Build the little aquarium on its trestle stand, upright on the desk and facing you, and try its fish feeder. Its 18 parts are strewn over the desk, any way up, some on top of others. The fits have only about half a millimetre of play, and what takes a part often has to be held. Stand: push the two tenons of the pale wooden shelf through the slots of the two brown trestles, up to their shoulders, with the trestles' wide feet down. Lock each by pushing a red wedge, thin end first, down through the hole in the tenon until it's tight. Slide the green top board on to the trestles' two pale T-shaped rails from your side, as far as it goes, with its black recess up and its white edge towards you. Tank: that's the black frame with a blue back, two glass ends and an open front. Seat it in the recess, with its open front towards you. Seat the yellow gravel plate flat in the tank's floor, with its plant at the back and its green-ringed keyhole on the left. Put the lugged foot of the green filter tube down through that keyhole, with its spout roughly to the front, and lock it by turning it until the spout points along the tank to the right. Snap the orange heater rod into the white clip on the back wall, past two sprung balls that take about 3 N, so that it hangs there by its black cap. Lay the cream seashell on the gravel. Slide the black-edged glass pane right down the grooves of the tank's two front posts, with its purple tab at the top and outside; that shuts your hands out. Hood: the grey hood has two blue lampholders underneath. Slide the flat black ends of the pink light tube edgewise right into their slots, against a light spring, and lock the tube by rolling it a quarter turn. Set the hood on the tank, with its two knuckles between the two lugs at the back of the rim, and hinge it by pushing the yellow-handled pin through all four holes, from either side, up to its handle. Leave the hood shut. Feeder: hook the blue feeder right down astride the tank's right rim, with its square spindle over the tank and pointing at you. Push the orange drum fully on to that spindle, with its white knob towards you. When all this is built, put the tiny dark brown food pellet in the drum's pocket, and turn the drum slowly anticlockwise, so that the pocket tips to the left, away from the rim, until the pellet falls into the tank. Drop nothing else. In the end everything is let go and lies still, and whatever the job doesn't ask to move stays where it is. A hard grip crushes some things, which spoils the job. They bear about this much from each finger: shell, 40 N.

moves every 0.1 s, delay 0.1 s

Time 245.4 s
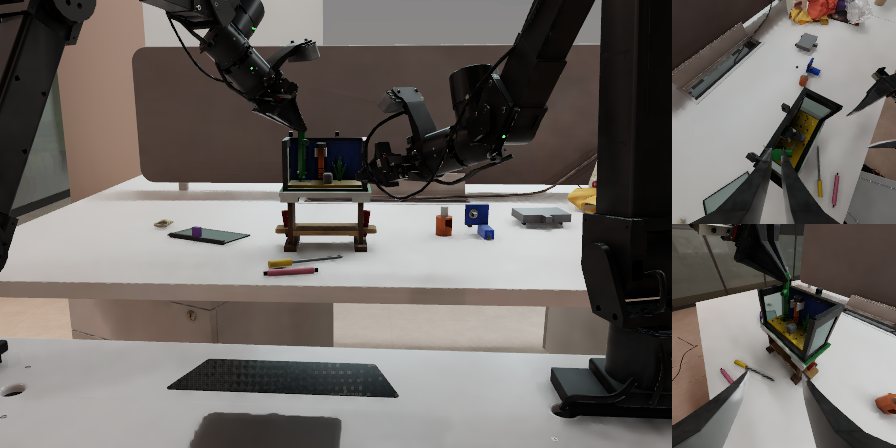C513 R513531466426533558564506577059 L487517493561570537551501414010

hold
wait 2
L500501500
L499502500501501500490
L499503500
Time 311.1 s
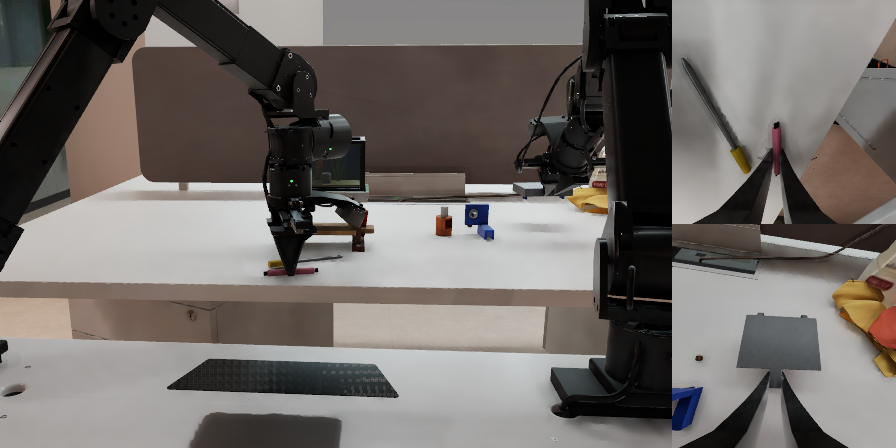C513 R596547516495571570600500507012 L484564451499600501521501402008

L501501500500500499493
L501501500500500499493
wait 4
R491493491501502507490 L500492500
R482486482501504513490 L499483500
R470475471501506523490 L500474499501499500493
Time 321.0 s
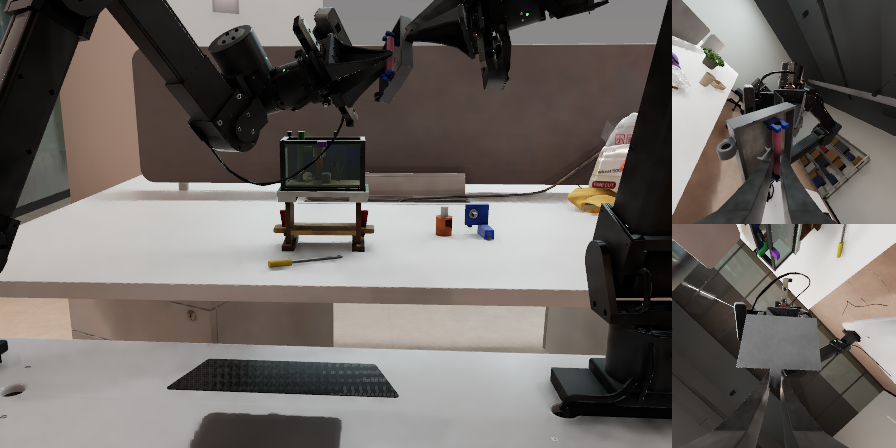C513 R524486438408525531494568427012 L517491443592474469461430441008

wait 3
L500499501499499499514
L500499501499499499506
hold
L497502500
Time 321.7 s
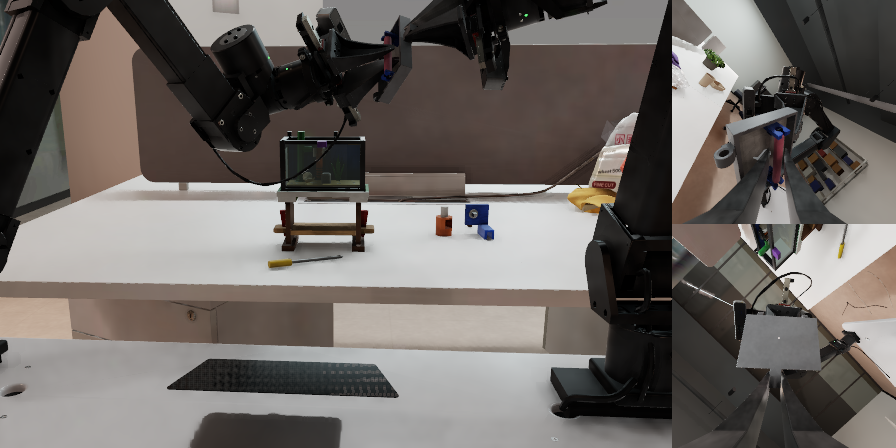C513 R523486438408525530495569428012 L518490443592473471461428443015

L497502499503501500500
L498502498
L499502499
L495504501
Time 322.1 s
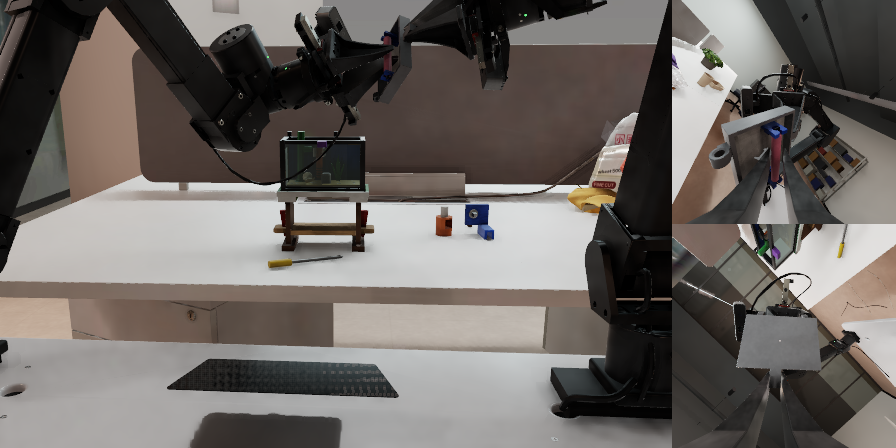C513 R523486438408525530495569427012 L518490442591473470460429442014

L490506502501501501500
L487507504
L487507504
L482504502500498501500
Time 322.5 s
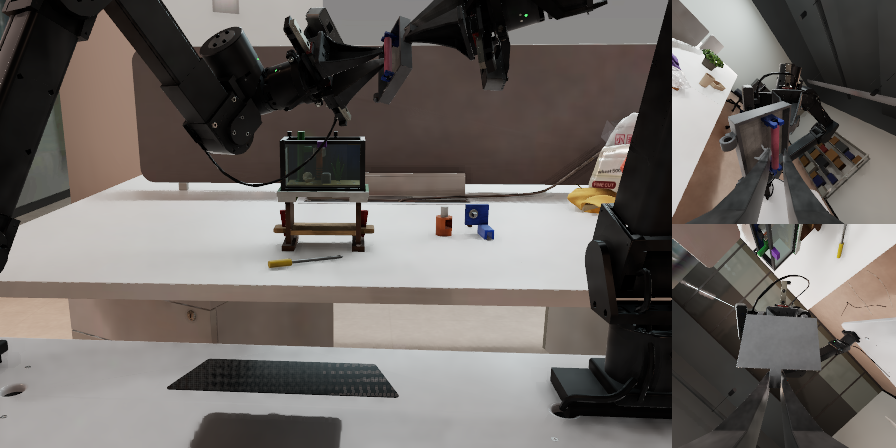C513 R523486438408525531495568427012 L514491443591474469460430441014

L478501500500496501500
L467502508506488500500
L459509516512481500500
R493502508504500491490 L453520531518472502529
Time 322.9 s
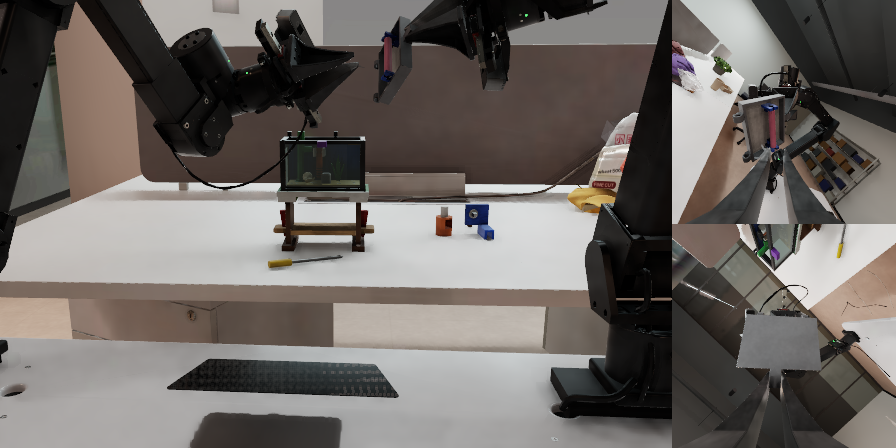C513 R523486438408526531495568427012 L501493446595476480469434432014

R486506516509501483490 L452527539522468503529
R479511525515499472490 L452533545525467507534
R476515531519498465490 L454535546526468510520
R474518535522495458490 L458534544525471513510
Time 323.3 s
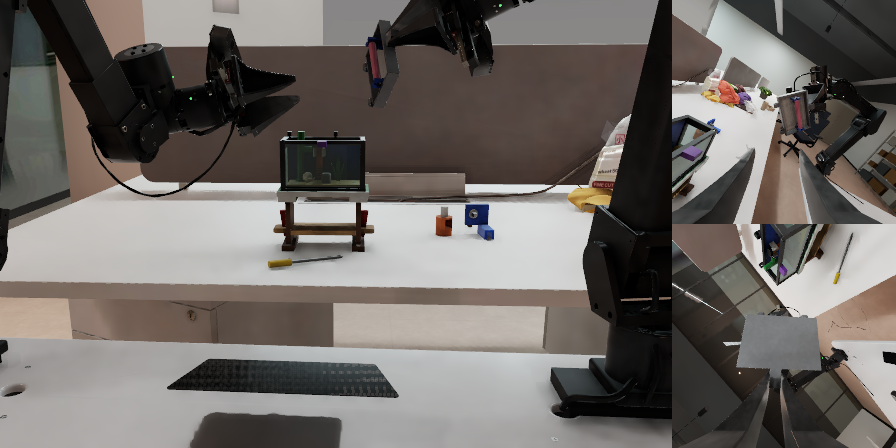C513 R517487445416543534513576436012 L484502459598483509500453412053

R474520537524493454490 L460534542523474516500
R476521537525491451490 L466531537520480517500
R477522537525490450490 L470529533517483517500
R479522536524489450490 L479522525512489513500
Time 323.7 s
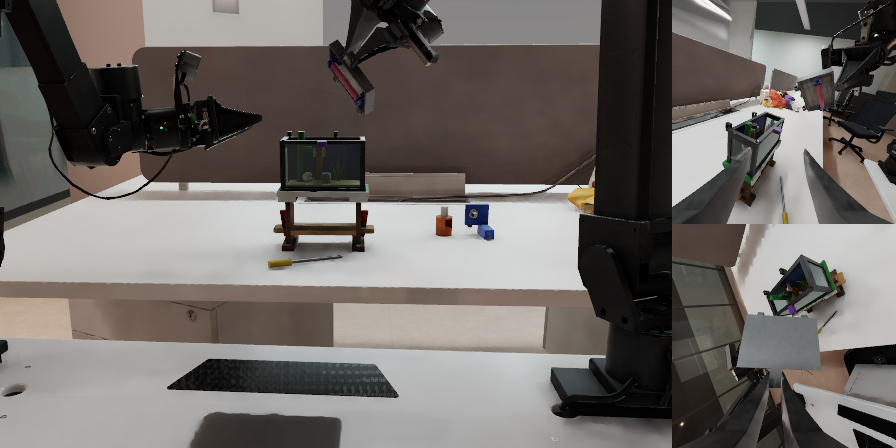C513 R503493460450574546567566466012 L468514475592496538537486408059

R480521536523488450490 L485518519508492510500
R483521533521489452490 L488515514506495508500
R485521531519491455490 L488514514505495508500
R490521526515494462490 L493510509503497505500
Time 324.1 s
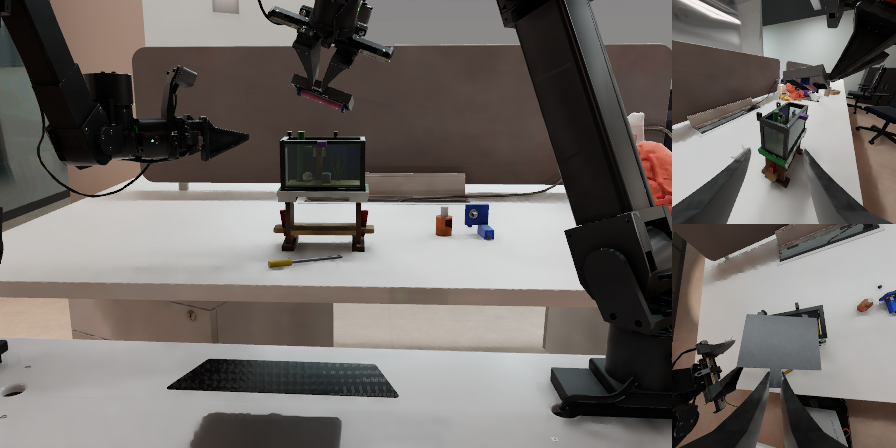C513 R492502472487578561597523491012 L462519481589502546546500411059

R492520522513495467490 L498506504501499503500
R497517515509497478490 L500504501
R500515510507499487490 L500503501
R502509506505501495490 L500502501
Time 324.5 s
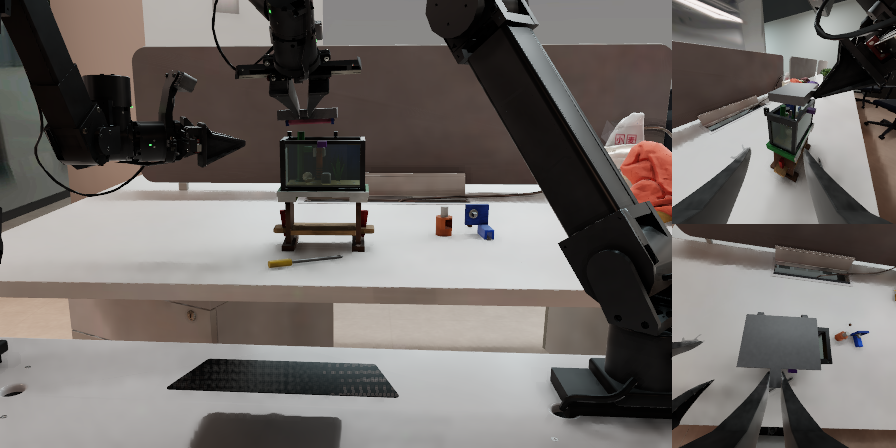C513 R488510477505574568600495498012 L461520482588504547547503412059

R503505504504501498490
R503497503503501499490 L501502500
R502494502503501500490
R502494502503501499490
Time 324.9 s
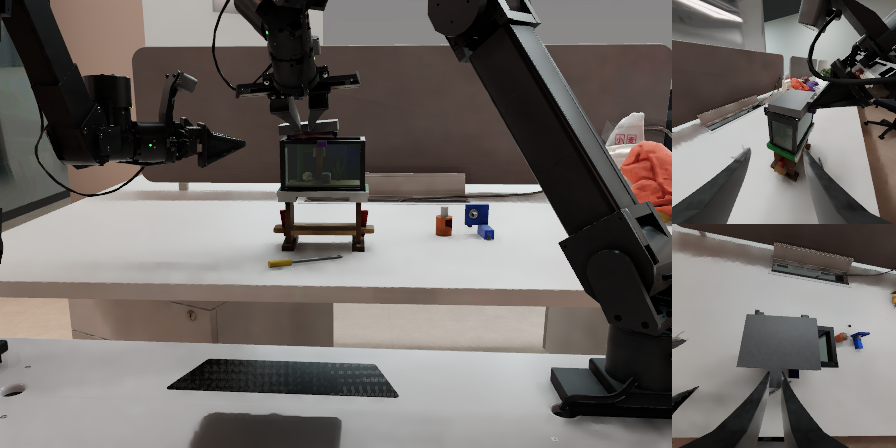C513 R488514478507573568600492498012 L461520482588504547547502412059

R502495501503501499490
R503494501
R503494502
R503493502
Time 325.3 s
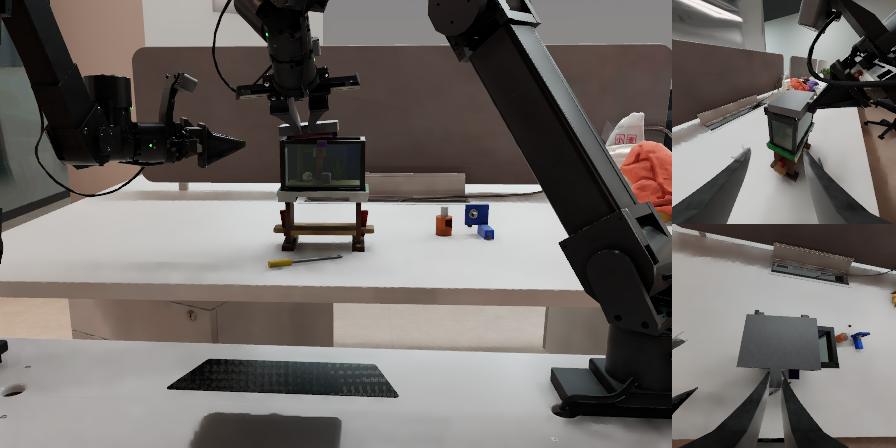C513 R489515478507572569600492498012 L462520482588504547547502412059

R503494501
R502496500
hold
hold
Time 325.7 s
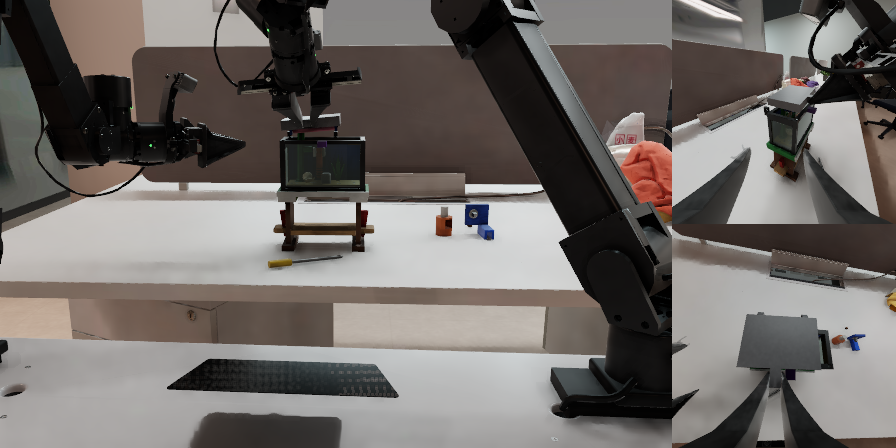C513 R489513478508571570600492497012 L462520482588504547547502412059

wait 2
R499502500
R499504500499499500490
R499506500
R499508500
R497505500
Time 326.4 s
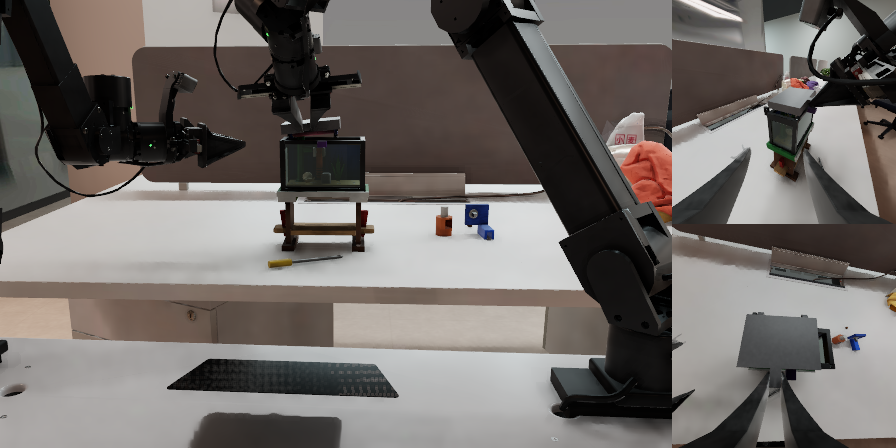C513 R489515478508571570600491498012 L462520482588504547547502412059

R496501500
R496499500
R495501500
R497504500499500503490
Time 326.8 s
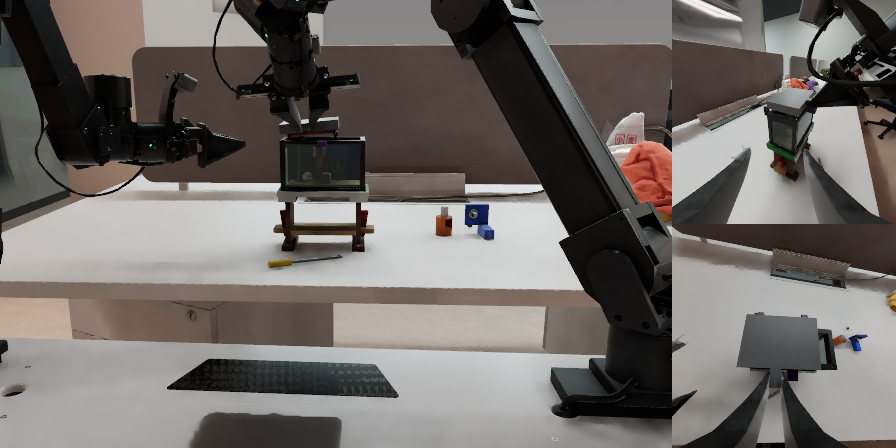C513 R488514479507570571600492498012 L462520482588504547547502412059

R499506499498500505490
R498506499499500507490
R497503499499499509490
R497502501500499507490
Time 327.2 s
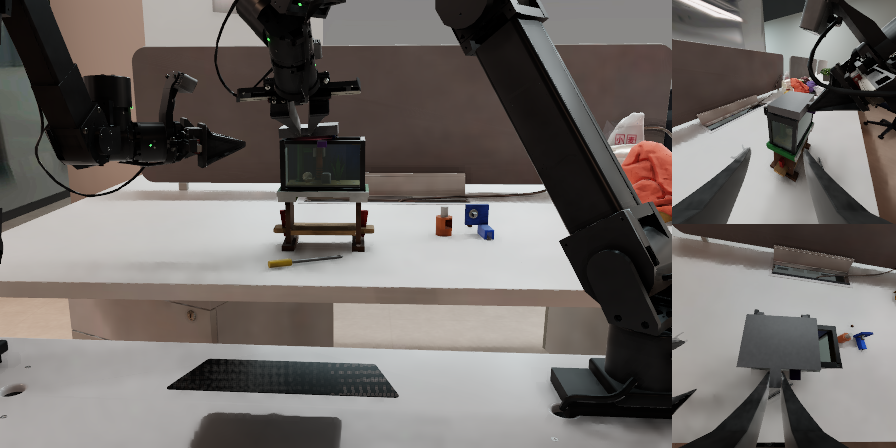C513 R488516478504571570600496498012 L462520482588504547547502412059

R498502501499499504490
R499503501
R499503500
R498505501
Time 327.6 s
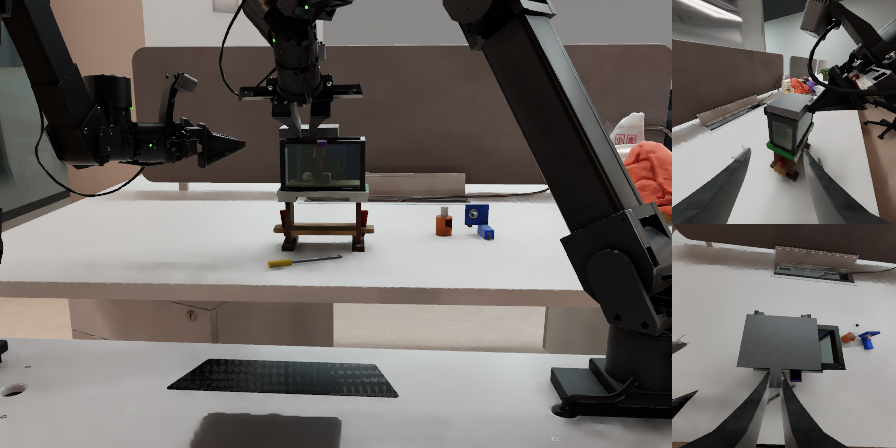C513 R489517478502571570600499498012 L462520482588504547547502412059

R498505502
R498504501
R498504500
R498504500
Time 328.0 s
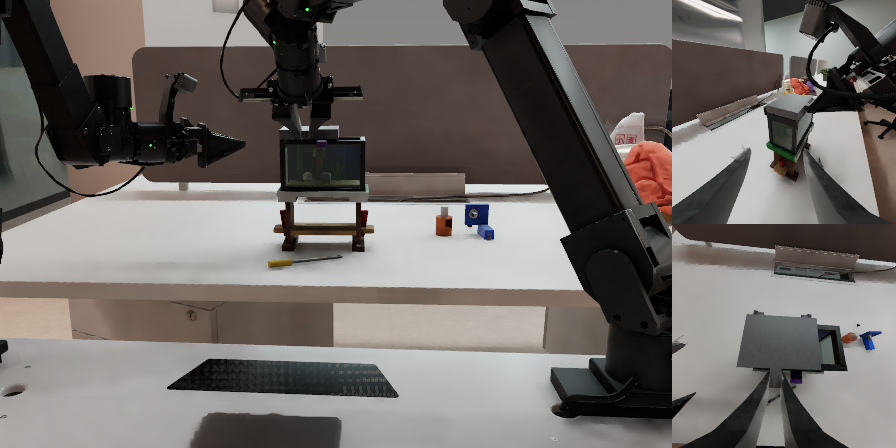C513 R489517479502571570600499498012 L462520482588504547547502412059

R498503500
R498503500
R498502500
R498502500
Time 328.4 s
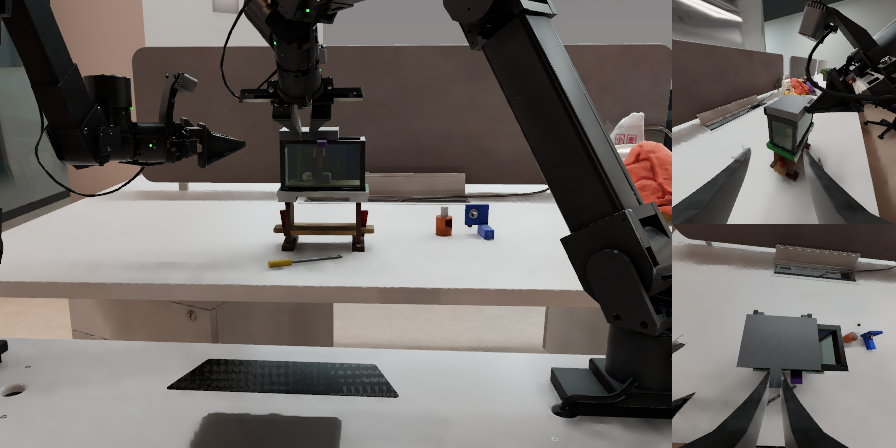C513 R489518479502571570600500498012 L462520482588504547547502412059

R499502500
R499502500
R499502499
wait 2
R500501500500500500514
R500501500500500500513
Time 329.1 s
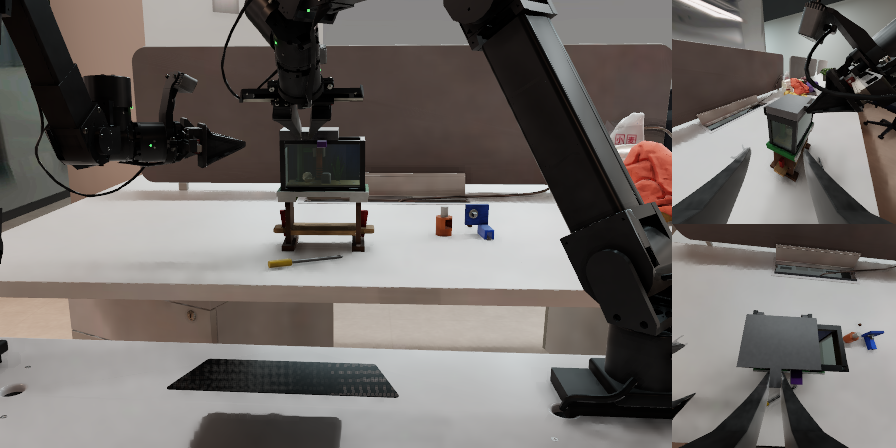C513 R489518479501571570600500498013 L462520482588504547547502412059

R500501499500500500510
hold
R502499500
R502498501
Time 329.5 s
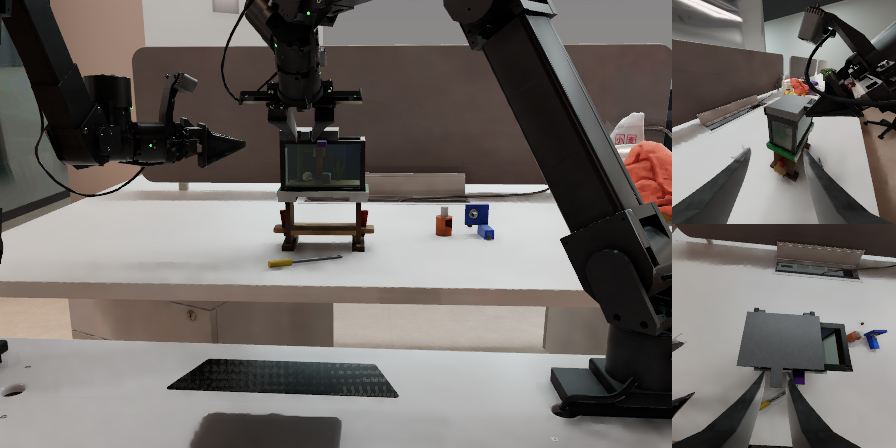C513 R488519479501572569600500499023 L462520482588504547547502412059

R502491495
R501485489501499499500
R505480481500495502500 L503508493496498503500
R508478477500492505500 L506517487492496506500
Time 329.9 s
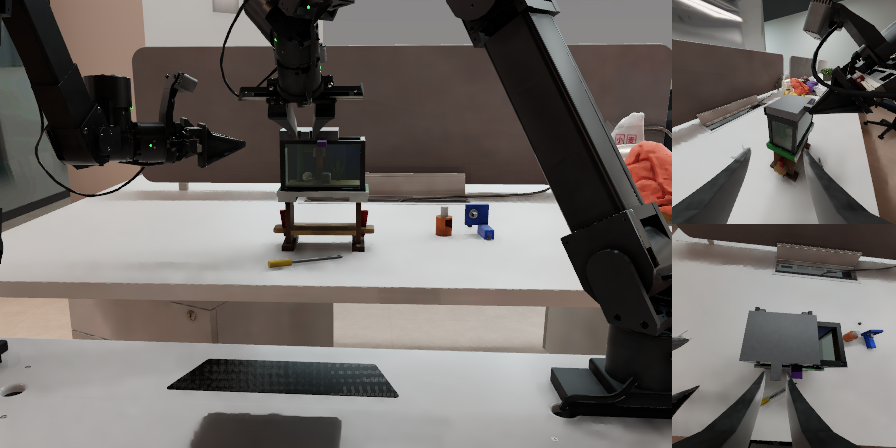C513 R489515475499572570600500501023 L461521481588505548548501412059

R519486478501483515513 L510529478488494512486
R529494481503476523513 L511537473485493516486
R536498488512471527531 L513546468483495523475
R533499492521468527525 L514552465482498528482
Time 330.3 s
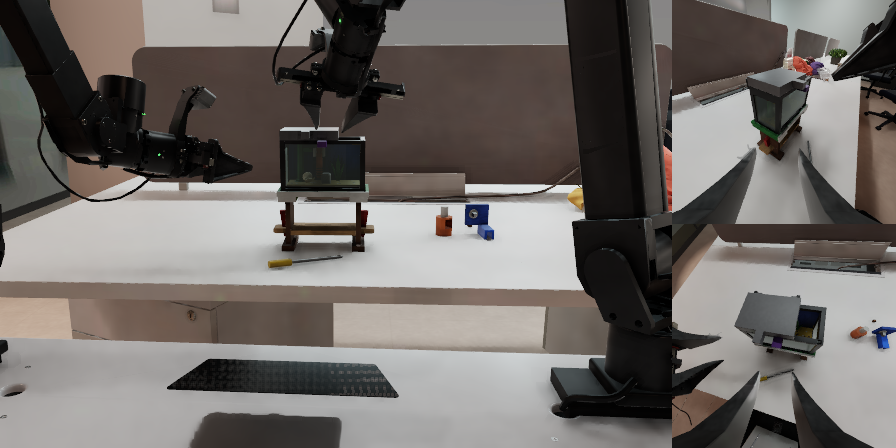C513 R503514467467567567594523523045 L467533472582530550553495416039

R529501495528469521514 L513552466483502530490
R526499496532471516500 L511547470486504529500
R522496497533475509500 L509538478491505524500
R519494496532478505500 L508533482493506520500
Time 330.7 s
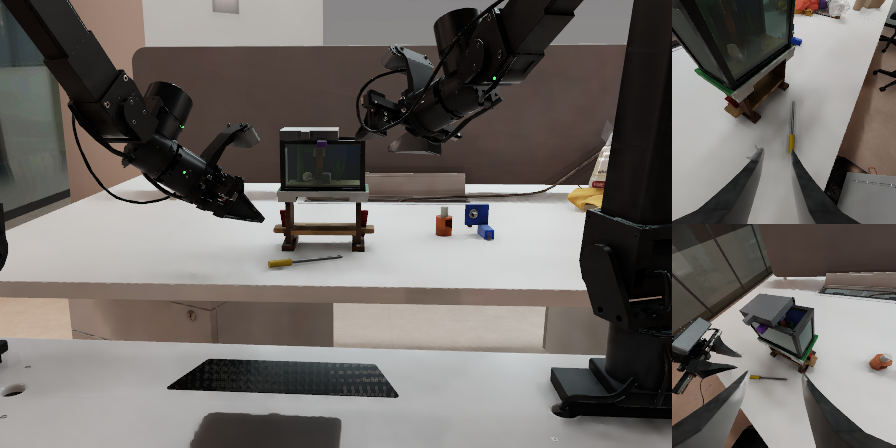C513 R517519465434534567575528560059 L473549460567564537550497414029

R513495497525484502500 L506524491496505513500
R509498496519488501500 L506517497498504508500
R507498497516490500500 L504511500499502504500
R508501497514491500500 L504507501
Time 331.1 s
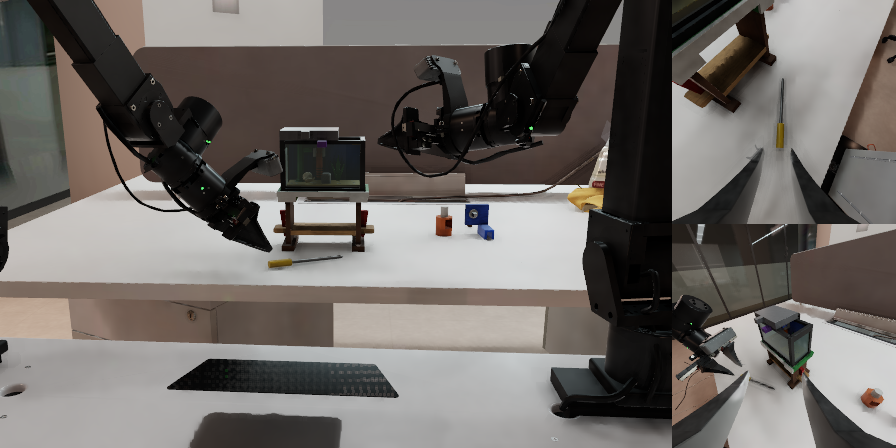C513 R522519464424518563565514574059 L475556458561573531546499411029

R504500497509494500500 L502504501
R500499497505496500500 L502503501
R498498498502498500500 L502501502
R498501498
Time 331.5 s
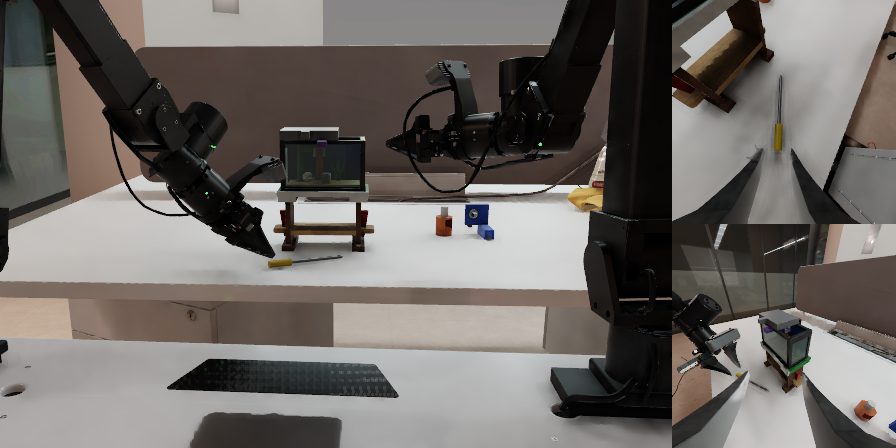C513 R524519464421511561561506579059 L476558458561574530546499411029

R499501498
R499501498
R498501499
R499501499
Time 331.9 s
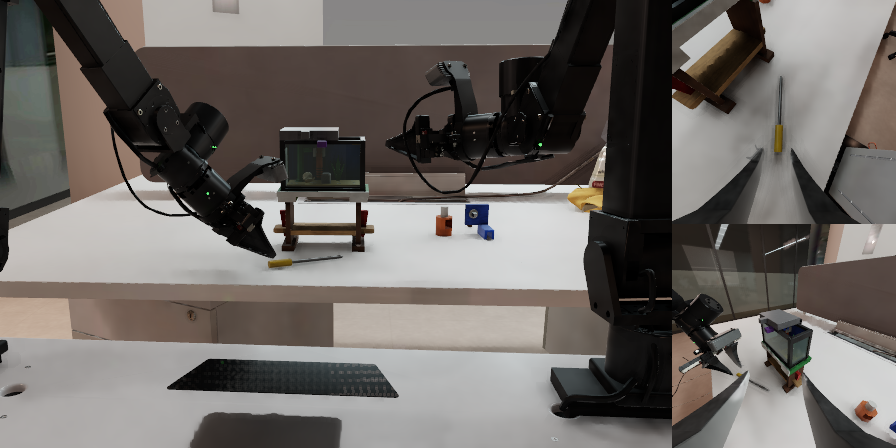C513 R524519464421511560561506579059 L476558458561573530546499411029

hold
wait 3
L502503501
L505506502501501500500
L507507503
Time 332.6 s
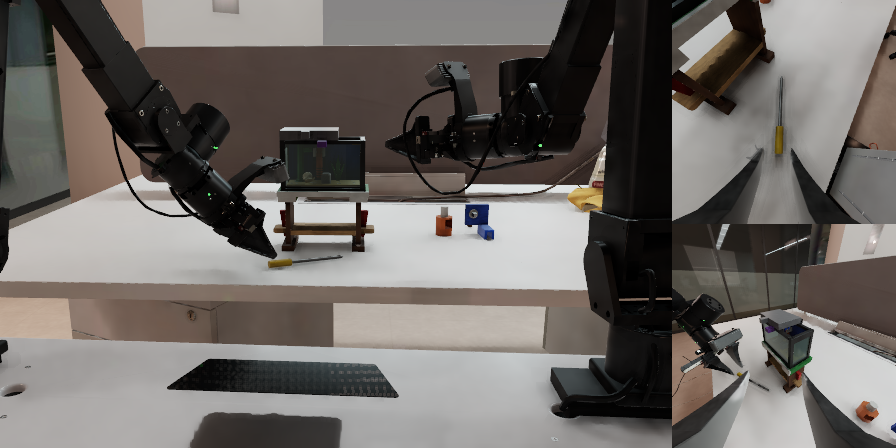C513 R524519464421511560561506579059 L477559459561573531546500411029

L506506503
L505504503
L504505503
L504505503
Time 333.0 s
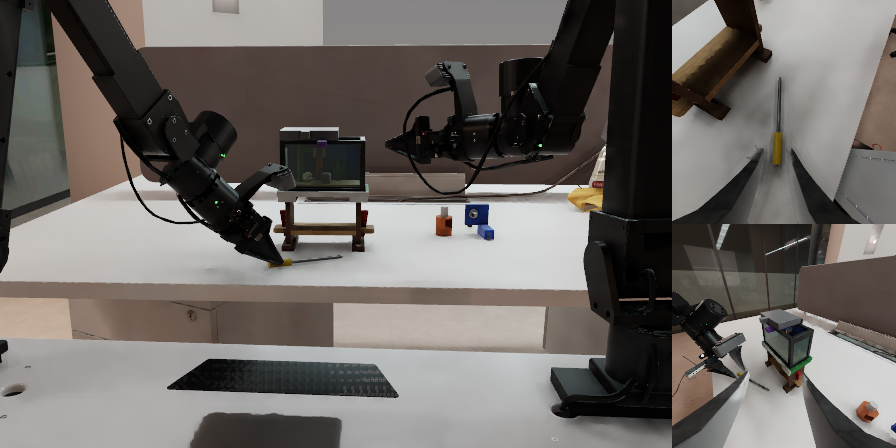C513 R524519464421511560561506579059 L479561460561573531544501410029

L505505502
L504503501
L502502501
L500501501500499500471
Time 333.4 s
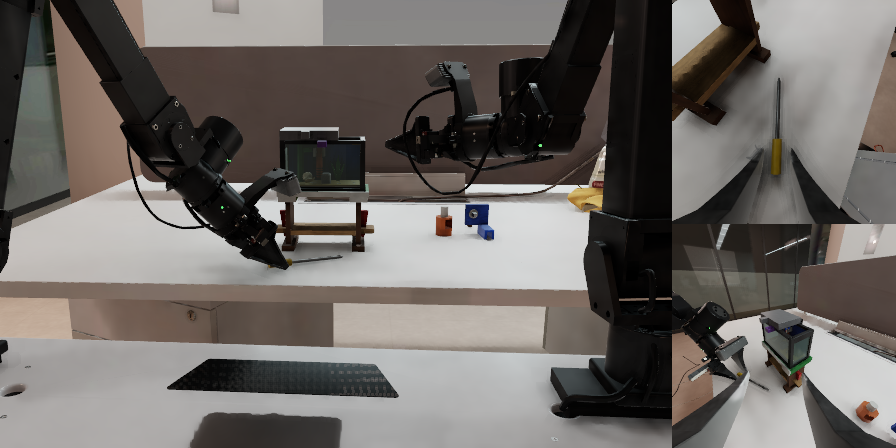C513 R524519464421511560561506579059 L480563460561573531544501410029

L500500501500499500471
L500500500499500500484
L500500500499500500491
L500501499499500500491
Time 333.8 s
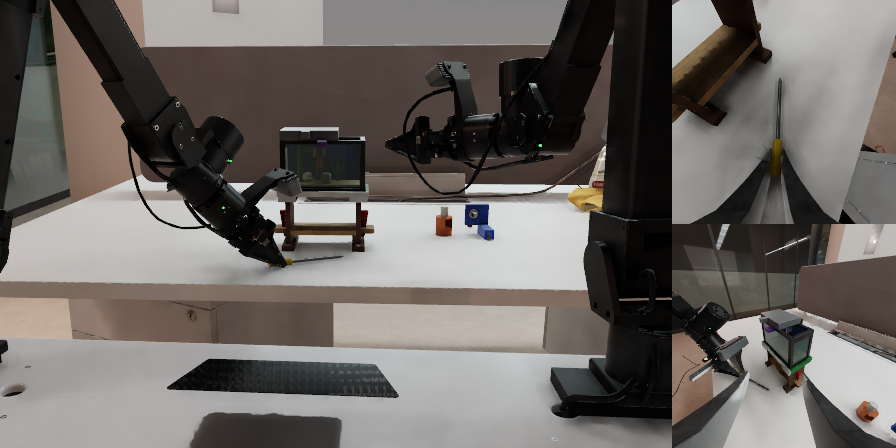C513 R524519464421511560561506579059 L481563461561573531545501411010

L499501499499500500491
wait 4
R499501508498497493500 L500492500
R499503515497494487500 L500483500
R497508523494487480514 L496478496
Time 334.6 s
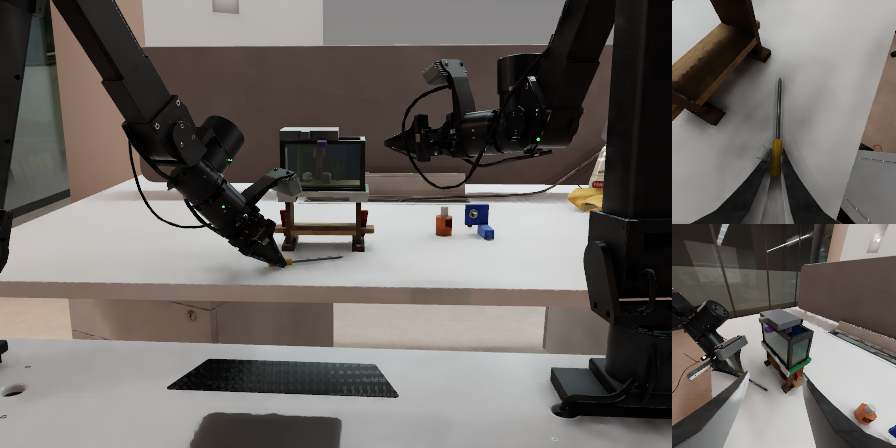C513 R523518467420517557558502581059 L480561460560574530545500411010

R496515527492481475514 L492477493
R495517527491475477513 L477482476501498500491
R494519524491471481507 L463485462500497501491
R493518517492473488500 L452475473506502503491
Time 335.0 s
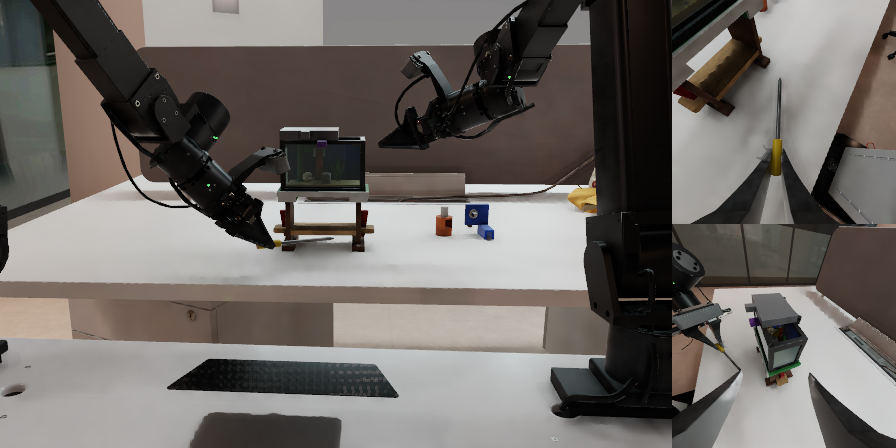C513 R520521483416544532533494594077 L473553452560574531547500412010

R492515511493475493500 L448465491512507504491
R490510505494480498500 L452458515519515505491
R490507500495484501500 L459458528521521507491
R490503496496490502500 L467457542524525507491
